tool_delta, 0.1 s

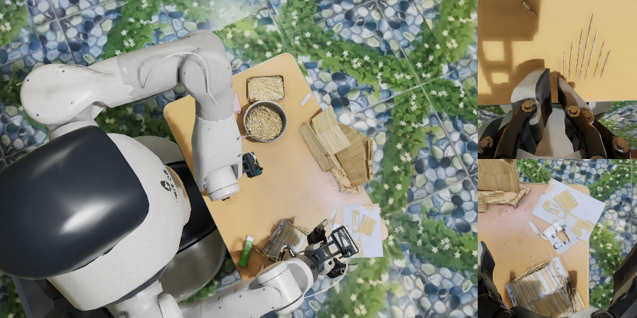R 257 1263 -29, 70 60 40, 50 0 -87, 126. L -56 1409 126, -1 100 0, 40 0 -92, 5. Camera 1431, 0 99 15, 100 0 0

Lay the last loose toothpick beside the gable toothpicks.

L517496488500501481515
